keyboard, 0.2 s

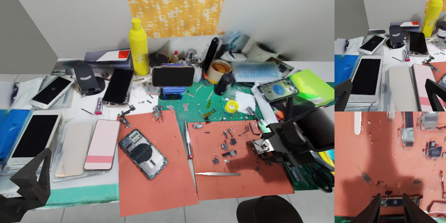R 303 389 111, -9 100 -2, -18 0 98, 29. L -250 274 62, -8 35 93, 100 0 8, 99. Camera 422, 6 85 52, 100 -7 0

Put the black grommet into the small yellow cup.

R> d4 f3 s2 l1
